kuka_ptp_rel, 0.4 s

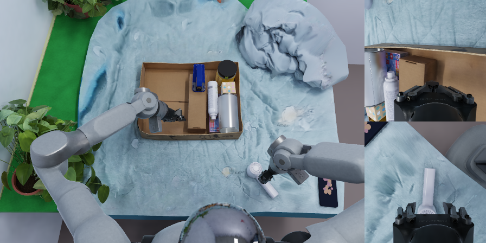R joints 55 37 -125 126 -65 43 -24, 296 -266 95, 0 0 -100, -64 77 0, 60. L joints -4 -48 67 -82 38 -32 28, 548 51 55, 17 -51 -84, 1 86 -52, 0. Camera 4 60 1302, 40 0 -92, 1 -100 0

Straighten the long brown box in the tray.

R: PTP_REL {A1 0.06, A2 0.01, A3 -0.03, A4 -0.02, A5 -0.01, A6 0.01, A7 0.06}
R: GRIP(58.8)
L: PTP_REL {A1 -0.40, A2 0.07, A3 0.81, A4 -0.16, A5 -0.20, A6 0.21, A7 -0.39}
